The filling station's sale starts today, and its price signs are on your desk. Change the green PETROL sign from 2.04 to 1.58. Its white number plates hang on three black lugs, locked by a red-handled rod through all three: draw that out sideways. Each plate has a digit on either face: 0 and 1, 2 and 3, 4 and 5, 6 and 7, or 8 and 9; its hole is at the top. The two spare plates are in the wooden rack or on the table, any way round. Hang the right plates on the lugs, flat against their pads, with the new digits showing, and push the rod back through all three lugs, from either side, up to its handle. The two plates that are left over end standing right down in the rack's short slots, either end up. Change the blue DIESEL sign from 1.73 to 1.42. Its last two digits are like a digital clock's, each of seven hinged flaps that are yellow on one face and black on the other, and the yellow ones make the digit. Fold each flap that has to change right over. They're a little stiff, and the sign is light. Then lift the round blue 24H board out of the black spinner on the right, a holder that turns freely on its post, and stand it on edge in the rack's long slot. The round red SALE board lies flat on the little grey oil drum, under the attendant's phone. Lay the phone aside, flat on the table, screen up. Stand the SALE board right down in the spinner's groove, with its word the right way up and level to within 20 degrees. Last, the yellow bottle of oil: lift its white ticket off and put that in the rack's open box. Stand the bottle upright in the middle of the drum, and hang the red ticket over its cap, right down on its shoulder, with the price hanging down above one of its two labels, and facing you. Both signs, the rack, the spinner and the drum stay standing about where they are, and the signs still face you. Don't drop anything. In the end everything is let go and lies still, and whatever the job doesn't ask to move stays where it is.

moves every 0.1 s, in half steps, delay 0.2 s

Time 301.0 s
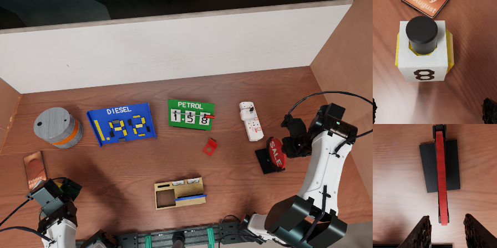C563 R587673308499599516599499515030 L375698272441575530545499589086

L491494493499494506500
L493492493500496504500
L494494495
L496494498
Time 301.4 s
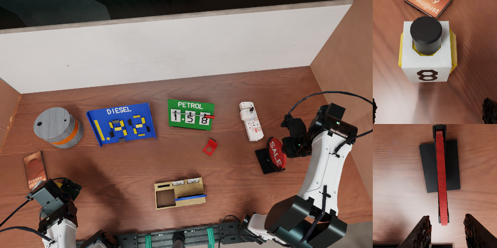C563 R587673308499599516599499515030 L375698271440574529543500590086

L498496498
hold
hold
L488510503500498500500
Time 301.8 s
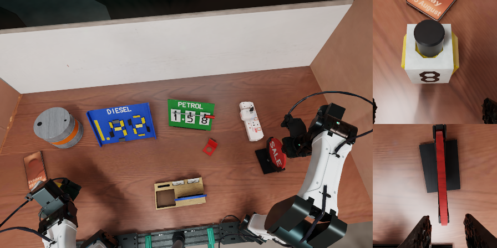C563 R587673308499599516599499515030 L374697271439574529543500590086

L479520504
L478526502498496500500
L488534499494498497500
L492530501
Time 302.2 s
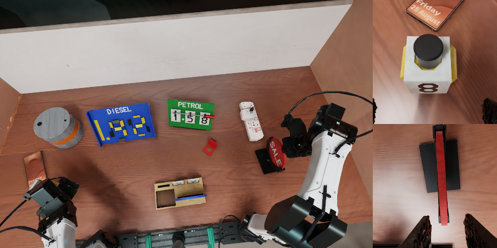C563 R587673308499599516599499515030 L372697272437572530542499591086

L490524503
L494522499
L492520497
L490520497
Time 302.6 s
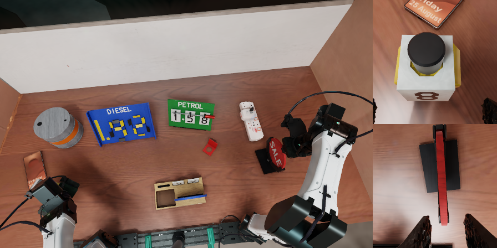C563 R587673308499599516599499515030 L370701274437572529541499591086

L490522499
L494522497
L498518496
L498514496
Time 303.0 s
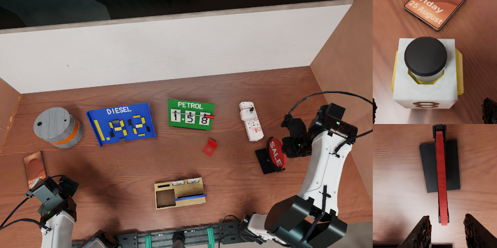C563 R587673308499599516599499515030 L369702274437572528541500591086

L498510496
L500510496
L500510496
L500510496
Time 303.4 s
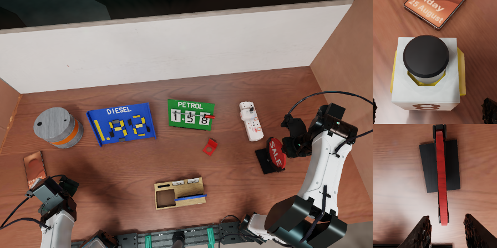C563 R587673308499599516599499515030 L368703274437572528541500591086

L500508498
L502506500
L502504502
hold
L502502500502502500460
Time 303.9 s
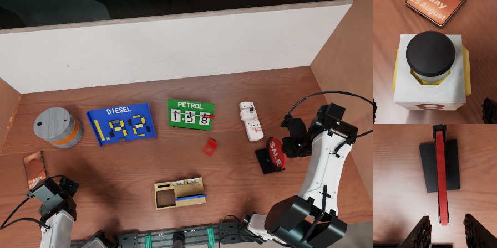C563 R587673308499599516599499515030 L368704274437573527541501591086

L502500500502502500460
L502500500500500500470
L500496502502500500488
L500494502502500500492
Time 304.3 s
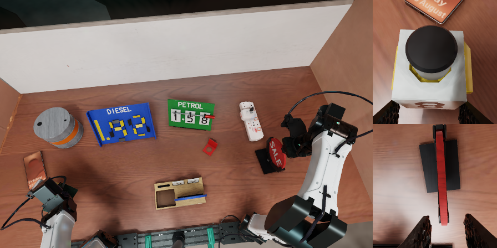C563 R587673308499599516599499515030 L368705273438573527541501591045

L500496502502500500493
L498494502502500500493
L498494502
L498496502
L498496502
L498496500
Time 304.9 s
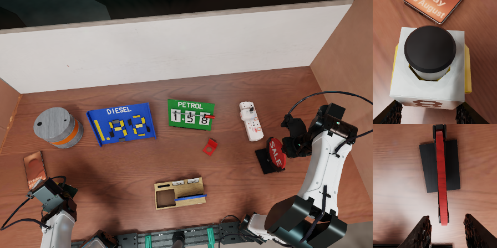C563 R587673308499599516599499515030 L368705273438573528541501591043

L498496500
L498496502
hold
hold
L498494502
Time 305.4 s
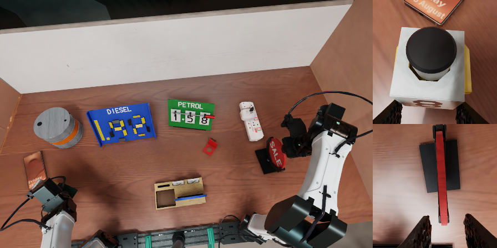C563 R587673308499599516599499515030 L368705273438573528541500591043

L498492502502500502490
L495478506507500507490
L495466508511500511490
L495460508513500511490
L497462506511500511490
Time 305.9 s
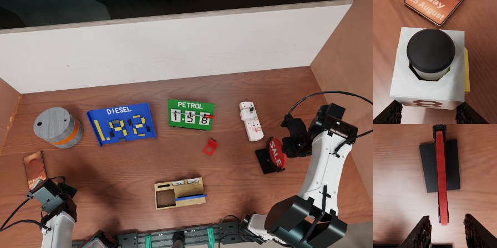C563 R587673308499599516599499515030 L368703274437572529541499591043

L495452508509500509490
L495440508509500509490
L511428509505508507490
L529422509503514506490
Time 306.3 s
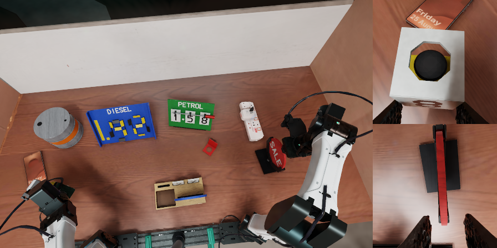C563 R587673308499599516599499515030 L368697274434567533542497591043

L551456508496526502490
L568488507490536499490
L559506508488534499490
L563512511486540498490
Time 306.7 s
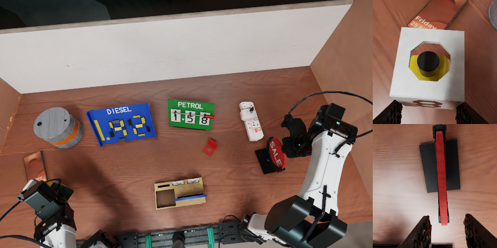C563 R587673308499599516599499515030 L374689272436568536547498588043

L573520510482546498490
L583524511480554496490
L583524513482556498490
L581524513484556498490
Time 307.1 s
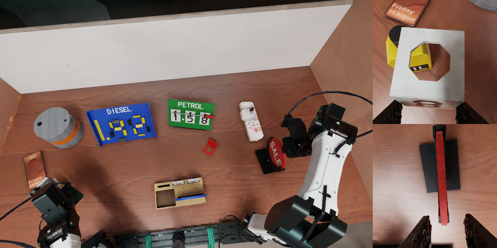C563 R587673308499599516599499515030 L384689273445571543563503577043

L579526511482558498490
L575520510484558500490
L575512512486558502490
L573508512490558503490
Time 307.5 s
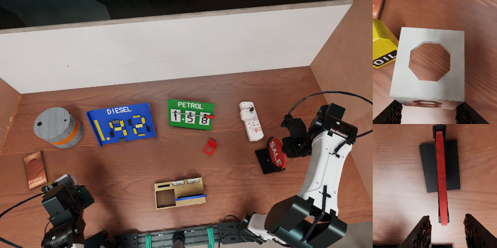C563 R587673308499599516599499515030 L396690274458575551582507556043

L571506512490556501490
L570506508490556501490
L572504506490558501490
L572500506492558501490
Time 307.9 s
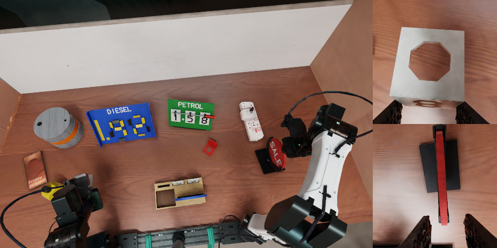C563 R587673308499599516599499515030 L406692275473579555595511531043

L572500506492560501490
L570496506494558501490
L568496503494558501490
L568496499494558501490
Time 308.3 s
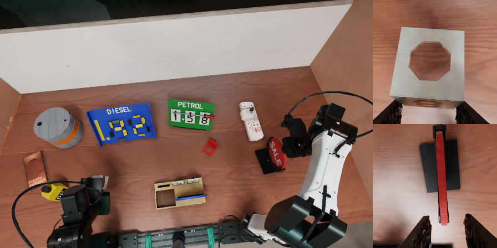C563 R587673308499599516599499515030 L416694274489583554599512502043

L569496497492558501490
L569496495492560501490
L567496495494558499490
L567496493494558499490
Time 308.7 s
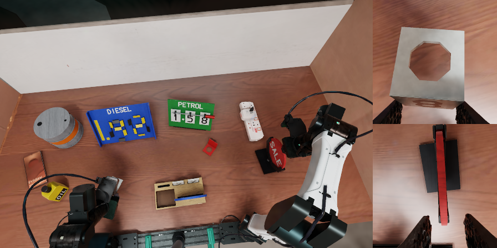C563 R587673308499599516599499515030 L426695273504586551596512473043

L567494491494560499490
L568492489494560497490
L568492489494560497490
L571490492496560498490
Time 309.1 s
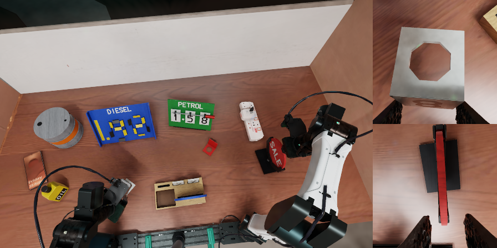C563 R587673308499599516599499515030 L435695272517588544584510447043

L573490492498560496490
L573490492498560496490
L573490494499560494490
L577488498499560494490
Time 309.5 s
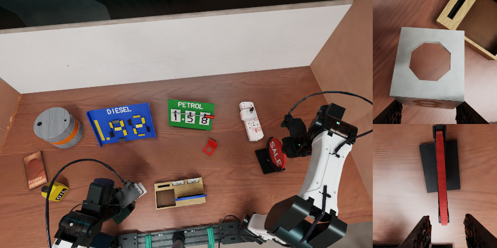C563 R587673308499599516599499515030 L444695270529590534565508424043

L579488498499560492490
L581494499499556492490
L576500500499552492490
L564502499499544494490
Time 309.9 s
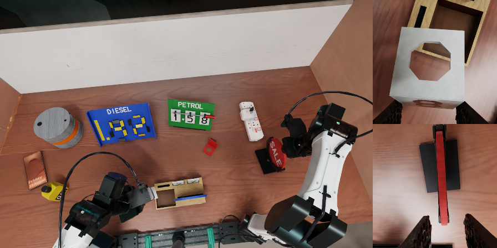C563 R587673308499599516599499515030 L455695270538590521541504409043

L550508501499532494490
L538512502501522494490
L532514503501516494490
L524516499498514496490
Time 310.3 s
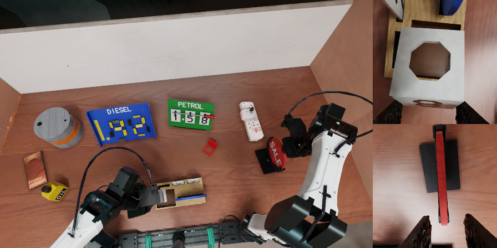C563 R587673308499599516599499515030 L462697270541590511523502403043

L521520494496512496490
L519522492496512498490
L517524490494512497490
L516528486494512499490
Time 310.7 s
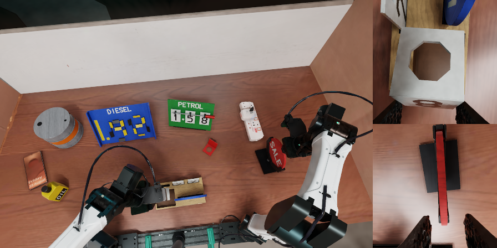C563 R587673308499599516599499515030 L465699272543590512519503402043

L514526483494510499490
L510522481494508499490
L508518483494506499490
L506516483494506499490
